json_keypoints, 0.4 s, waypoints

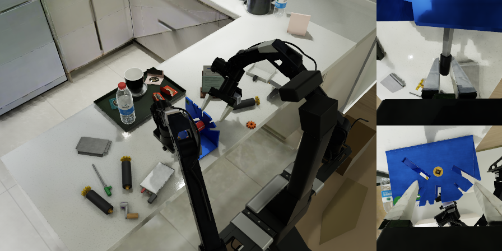R 405 -83 109, -7 74 -67, -99 5 16, 98. L 427 138 75, 22 -12 -97, -98 -4 -21, 18. Camera -235 649 1148, 48 -45 -75, -69 -73 0
{"right": {"points": [413.6, -171.5, 189.6, 463.6, -86.4, 99.4, 347.3, -80.1, 118.0]}, "left": {"points": [400.7, 153.0, 190.9, 407.9, 137.3, 70.6, 445.2, 138.7, 78.7]}}

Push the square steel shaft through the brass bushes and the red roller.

{"right": {"points": [413.7, -171.6, 189.6, 464.2, -86.5, 99.4, 346.9, -80.2, 118.1]}, "left": {"points": [398.3, 138.4, 192.2, 414.3, 126.9, 73.3, 436.4, 127.6, 78.3]}}
